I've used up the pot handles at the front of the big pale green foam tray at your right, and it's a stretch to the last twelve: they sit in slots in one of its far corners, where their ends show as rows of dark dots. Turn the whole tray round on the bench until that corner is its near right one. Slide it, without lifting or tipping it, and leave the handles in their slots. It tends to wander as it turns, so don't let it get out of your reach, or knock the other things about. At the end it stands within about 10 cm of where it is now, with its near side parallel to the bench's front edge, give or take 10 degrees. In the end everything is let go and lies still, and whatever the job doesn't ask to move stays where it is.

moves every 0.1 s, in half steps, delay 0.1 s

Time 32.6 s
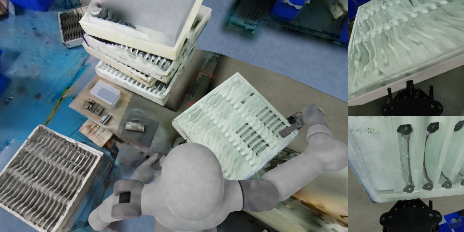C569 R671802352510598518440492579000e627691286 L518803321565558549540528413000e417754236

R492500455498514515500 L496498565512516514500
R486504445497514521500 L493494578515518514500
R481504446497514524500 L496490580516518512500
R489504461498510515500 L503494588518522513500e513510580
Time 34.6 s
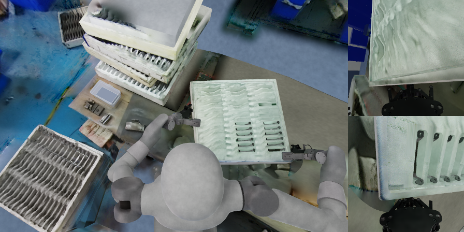C569 R660802308486595528489470595000e630708227 L523802380561557555497570429000e432753283

R457502448508514514500 L559488533514512499500
R457502448509514512500 L561490530514510499500e552494529
R456500453509514512500 L563490531514510497500e555492529
R455500454511514513500 L565490528511512497500
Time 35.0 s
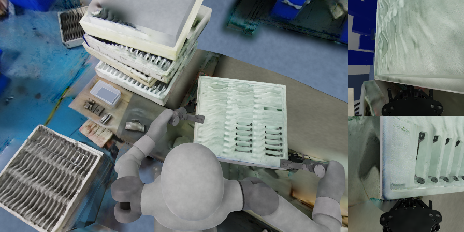C569 R654803297483592535503465594000e623711214 L530802389562552558493577437000e441751290

R454498456511512513500e451514445 L566490526511512502500
R454498456509512512500 L570490523512510500500
R454498460509512512500 L573490523510510499500
R459498471509510512500 L564492513508510498500
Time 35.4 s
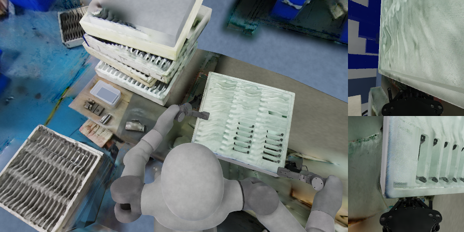C569 R647803287480589541515461591000e614713203 L539801397564549559490582443000e451747296

R466496479508508510500 L557490506508510498500
R494492487507502504500e479514488 L520492505503508499500
R520492486e495514501 L491490504501506498500
R533470492 L477468507
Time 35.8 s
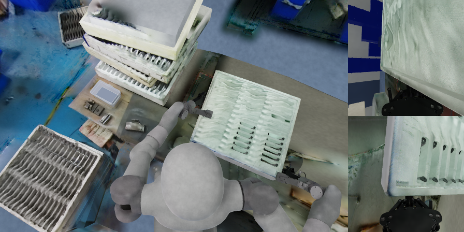C569 R643803281478586546521458589000e609713198 L544800401566547558488584447000e458743300

R530450493 L472450511e453492509
R515428498 L487428502e450490510
R500416500e489480484 L500416493
R489422479498500499540e470486473 L501420468502502501540
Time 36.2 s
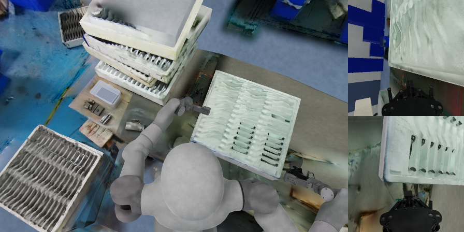C569 R647791281477586546521458588000e609709196 L540789401567547558488584447000e449742301

R483432459501502498540 L490430447500502500540
R479448445498500499540 L484450437501502498540
R480456441498500499540 L483458439501502498540
R491476464498502499530e470492480 L489480463500500500529
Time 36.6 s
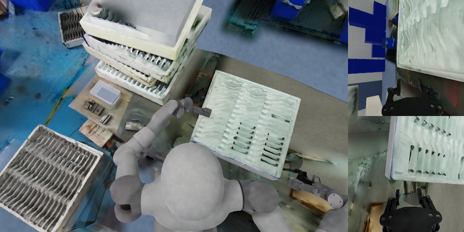C569 R643778273477586546521458588047e602705190 L538775392567546558488584447048e439744298

R499494486498502499517e487506494 L497494489500500500515
R501498503503500499505 L500504496
L499502497
hold
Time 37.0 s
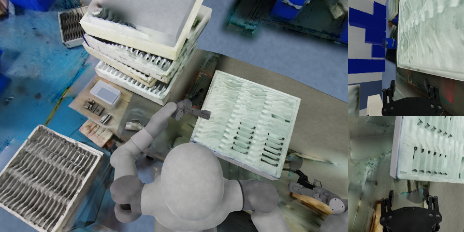C569 R642777270478586546521458588070e599704188 L537773389567546558488584447070e436744296

R503498502
hold
hold
hold
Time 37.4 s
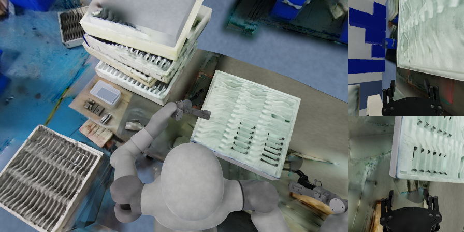C569 R643777270478586546521458588070e599704188 L537774389567546558488584447070e436744296

hold
hold
hold
hold
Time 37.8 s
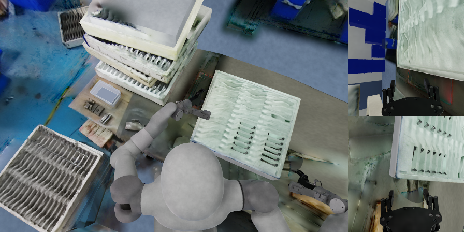C569 R643777270478586546521458588070e599704188 L537774389567546558488584447070e436744296

hold
hold
hold
hold
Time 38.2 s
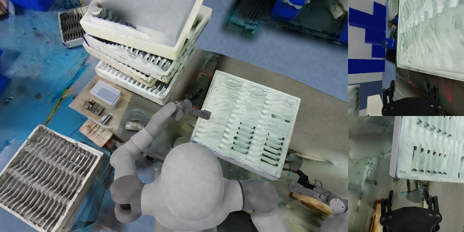C569 R643777270478586546521458588070e599704188 L537774389567546558488584447070e436744296

done
